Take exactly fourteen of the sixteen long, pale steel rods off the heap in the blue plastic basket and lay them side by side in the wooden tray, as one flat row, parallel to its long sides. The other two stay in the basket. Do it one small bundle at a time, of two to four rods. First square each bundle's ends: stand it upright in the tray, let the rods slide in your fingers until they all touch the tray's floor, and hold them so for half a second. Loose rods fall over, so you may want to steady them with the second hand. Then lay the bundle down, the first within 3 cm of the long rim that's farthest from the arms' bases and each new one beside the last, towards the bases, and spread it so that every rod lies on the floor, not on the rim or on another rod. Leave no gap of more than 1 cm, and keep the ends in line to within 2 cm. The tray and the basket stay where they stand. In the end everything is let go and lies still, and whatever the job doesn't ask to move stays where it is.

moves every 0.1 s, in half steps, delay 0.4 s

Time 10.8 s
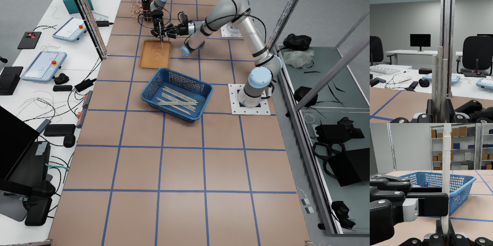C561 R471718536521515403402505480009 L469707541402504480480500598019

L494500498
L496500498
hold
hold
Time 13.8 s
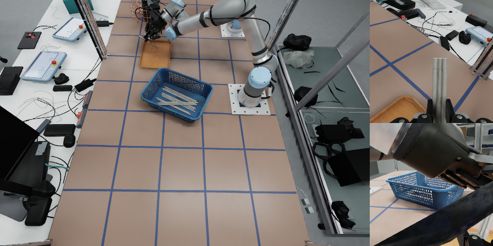C561 R464716551521515403402506480036 L439715528436566459432477570018

L510618500561434449490
L524604499553442457490
L528582499541456467490
L528564499531466475490
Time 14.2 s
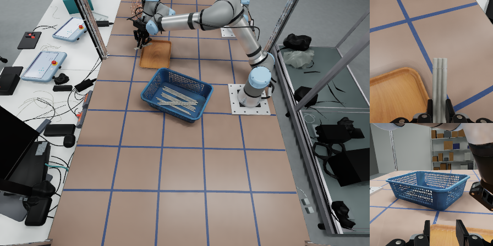C561 R464716551521515403402505480036 L431731527473591469408484536018

L524546499522478482490
L520534500516484488490
L514526500510490492490
L510518500506494494490
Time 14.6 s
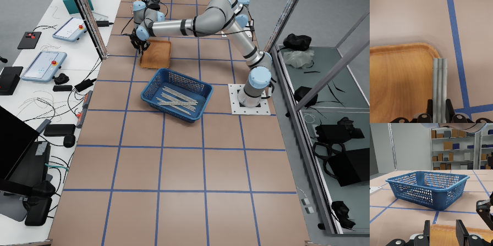C561 R464716551521515403402505480036 L433742527494599486401495511018

L506512500
L504510500
L502508500
L502508500
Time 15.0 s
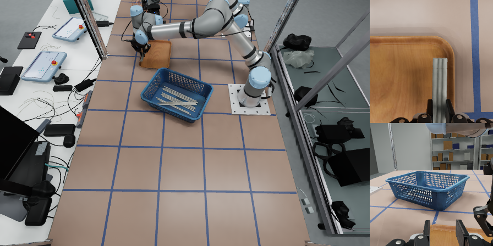C561 R464716551521515403402505480036 L435745527499600492400499505018

L502506500
hold
hold
hold
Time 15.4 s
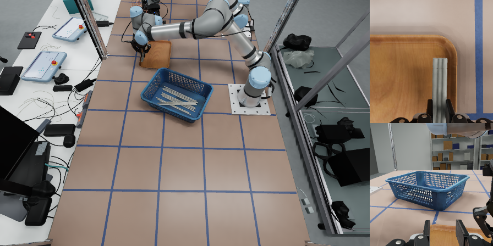C561 R464716551521515403402505480036 L435746527500600493400500504018

hold
hold
L502504500
L506510498
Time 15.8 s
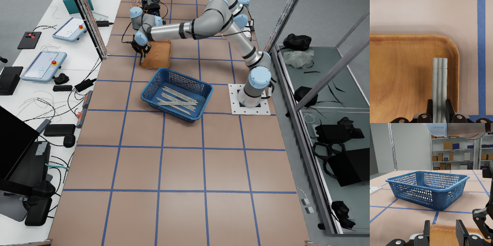C561 R464716551521515403402505480036 L436747527500600493400501504018

L506516498
L508522498
L506520498
L504518500
L502514500500498500514
L502510500500498500505
L502508500500498500505
L502506500500500500505
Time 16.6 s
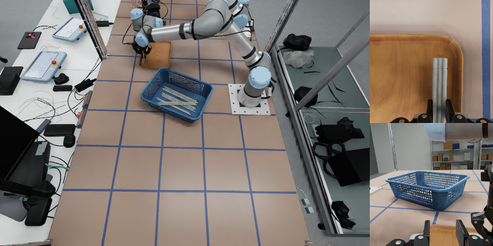C561 R464716551521515403402505480036 L436749526500600493400501504018

L502504500
hold
hold
hold
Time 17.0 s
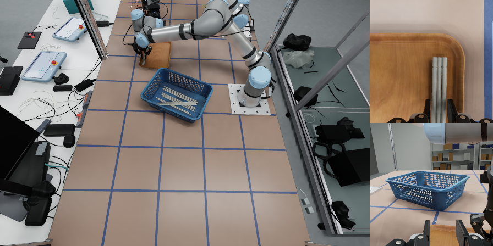C561 R464716551521515403402505480036 L436750526500600493400501504024

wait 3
L500484498
L500468498
L510430480
L517394464
L534370423500516502510
L554360389502530500510
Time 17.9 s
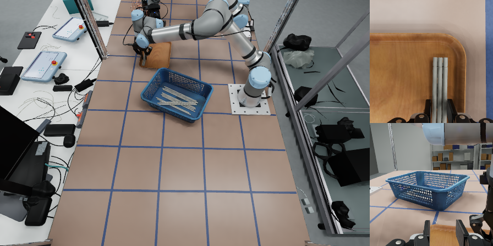C561 R464716551521515403402505480036 L437751526500600493400501504023

L569370358502558498510
L580382336504580498510
L588402324504596498500
L592418316504606498500
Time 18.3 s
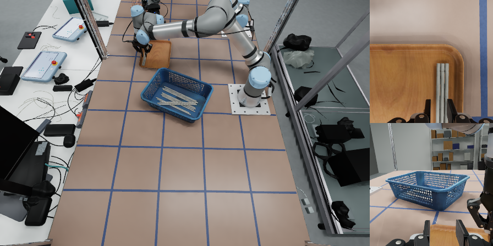C561 R464716551521515403402505480036 L439741522500600493400501506023

L596438310504612498500
L600452306504614496500
L600468304504616496500
L602478302504616496500
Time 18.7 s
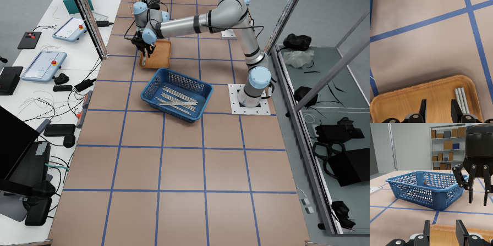C561 R464716551521515403402505480036 L448727504499600494406502535033

L602494302504616496500
L602506302506616496500
L602524302504606498500
L602540302504594498500
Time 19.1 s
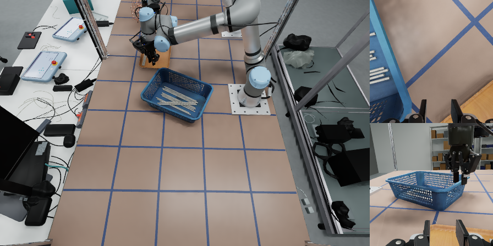C561 R464716551521515403402505480036 L461720477499600496437502578033

L596564314504568500500
L590584326502546500500
L573598360502526500500
L558606389500514500500
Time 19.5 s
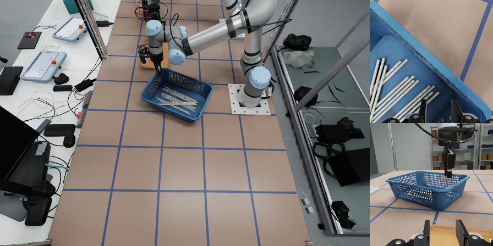C561 R464716551521515403402505480036 L471721456500600498474501597033

L538596425500506500500
L525584451
L515564474
L508546486
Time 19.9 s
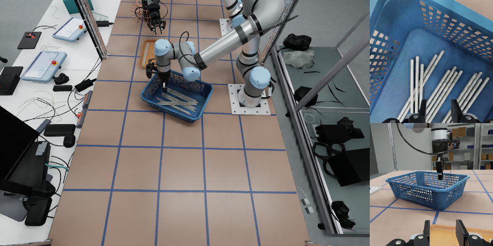C561 R464716551521515403402505480036 L483732433500600500498500600033

L504530492
L502518496
L500510498
L500504498
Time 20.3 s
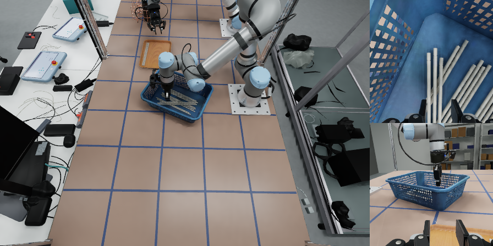C561 R464716551521515403402505480036 L486742428500600500499500600033

hold
hold
hold
hold
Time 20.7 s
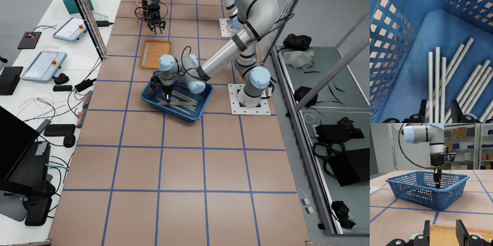C561 R464716551521515403402505480036 L486744427500600500499500600033

hold
L500512500
L500526500
L500538498
L502546498
L502542500
L502536500
L500524500
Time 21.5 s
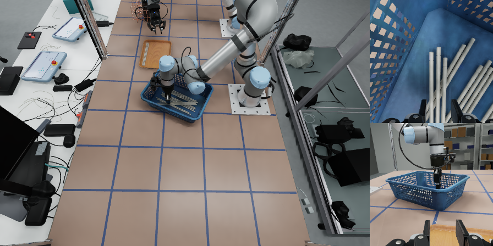C561 R464716551521515403402505480036 L486745427500600500499500600033

L500516500
L500508500
L500504500
hold
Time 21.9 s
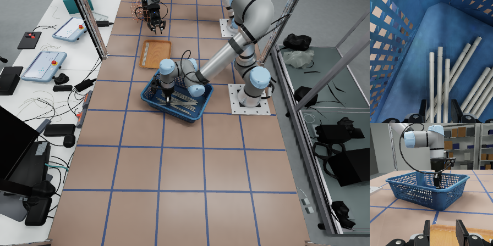C561 R464716551521515403402505480036 L486750427500600500499500600033

hold
L500502500500500500467
L500504500500500500467
L500504500500500500467
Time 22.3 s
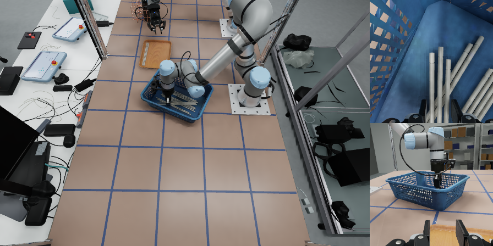C561 R464716551521515403402505480036 L486751427500600500499500600033

hold
L500502500500500500481
L500502500500500500482
L500502500500500500482
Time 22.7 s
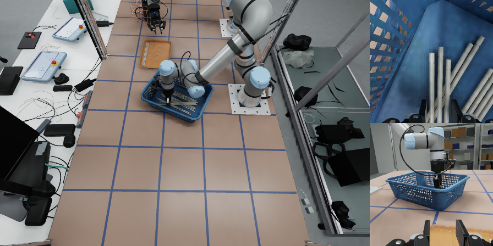C561 R464716551521515403402505480036 L486752427500600500499500600026

L500486502
L500470502
L500428508
L498390514
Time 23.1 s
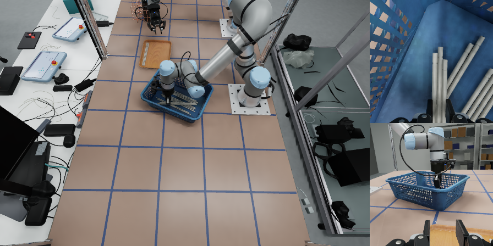C561 R464716551521515403402505480036 L486752427500600500499500600018

L495348534
L493320552500498504490
L488310580498498516490
L486306604497496528490
L481318632495494550490
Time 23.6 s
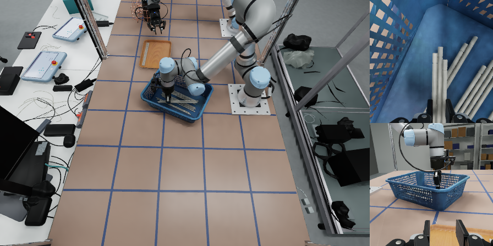C561 R464716551521515403402505480036 L486743428500600500499500600018

L477330653494494568490
L476350673492492584490
L474366689490492594490
L474386701490490600490
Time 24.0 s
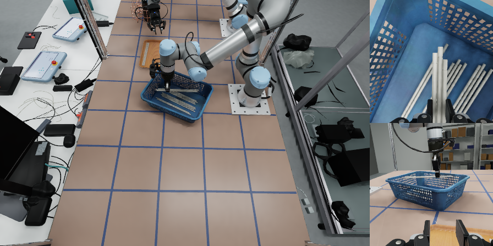C561 R464716551521515403402505480036 L485724436495600499498501600018

L475400709490490602490
L475418717492490602490
L477432721492490604490
L477452725494490602490
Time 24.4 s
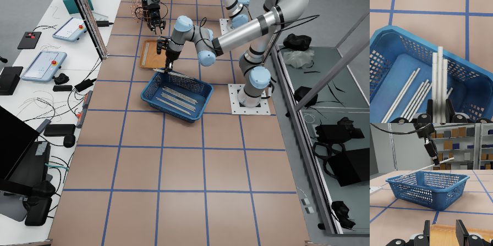C561 R464716551521515403402505480036 L481707456464593494495504600018

L479464727494490604490
L483484728494490602490
L483496728494490602490
L487520718496490588490
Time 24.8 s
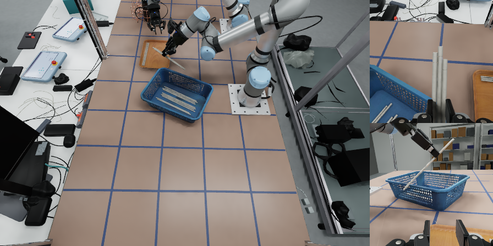C561 R464716551521515403402505480036 L476696484425565487488506599018

L491540706496492574490
R506502486 L494556676497494552490
R513504472 L493564650499496536490
R527506443 L495560614500498520490
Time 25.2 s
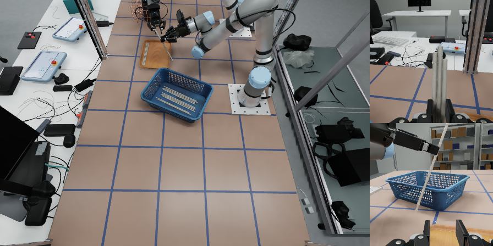C561 R464716551521515403402505480036 L472693508407533483484504599018

R538506417 L494554584500498512490
R538506415 L495540556
R536504419 L497530538
R529504437 L499518524
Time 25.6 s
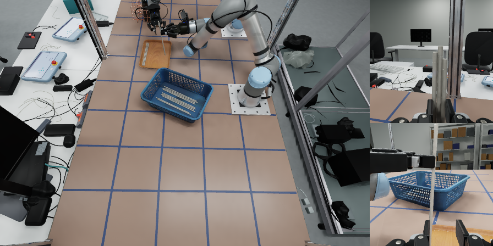C561 R465716550521515403402505480036 L470699531402509481481501598018

R521502454 L498510514
R513500472 L500504508
R508498484 L500502504
R506498492
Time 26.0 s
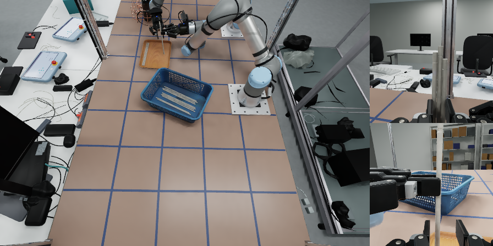C561 R469717541521515403402505480036 L470705539402505480480500598018

R504498496
R502498498
hold
hold
